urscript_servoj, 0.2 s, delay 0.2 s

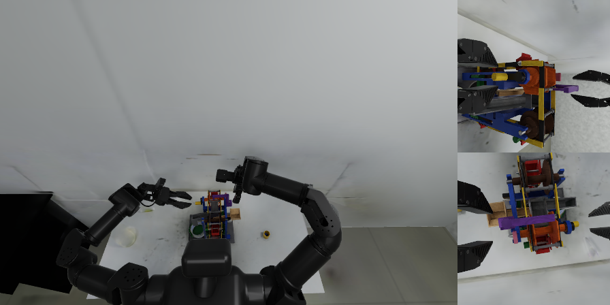R joints -156 -34 130 -113 -86 55 48, 410 -123 338, 7 14 -99, 99 -11 6, 46. L joints -60 72 -55 -110 56 23 -58, 427 127 257, 5 -86 -50, -100 -5 0, 32. Camera -91 -56 1232, 67 -3 -74, -2 -100 2
servoj([-2.7192, -0.5976, 2.2653, -1.9762, -1.5087, 0.9581, 0.8393]) # right
rq_move(146) # right
servoj([-1.0481, 1.2522, -0.9666, -1.9195, 0.9775, 0.3945, -1.0175]) # left
rq_move(180) # left

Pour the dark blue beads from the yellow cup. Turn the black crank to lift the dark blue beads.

servoj([-2.6972, -0.9622, 2.3402, -2.1828, -1.4895, 0.9237, 0.6299]) # right
rq_move(144) # right
rq_move(179) # left
